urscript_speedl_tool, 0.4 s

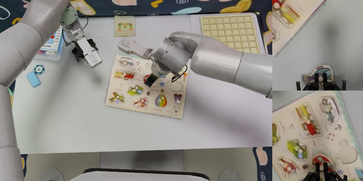R 43 790 271, -17 98 9, 55 2 83, 8. L -198 821 377, 10 98 -15, -82 0 -58, 9. Camera 839, -1 96 28, 100 1 0

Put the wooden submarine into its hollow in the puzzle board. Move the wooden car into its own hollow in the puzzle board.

speedl(in_tool([-0.018, 0.008, -0.025, 0.16, 0.00, -0.70]), a=5) # right
rq_move(255) # right
speedl(in_tool([0.000, 0.000, 0.000, 0.00, 0.00, 0.00]), a=5) # left
rq_move(235) # left
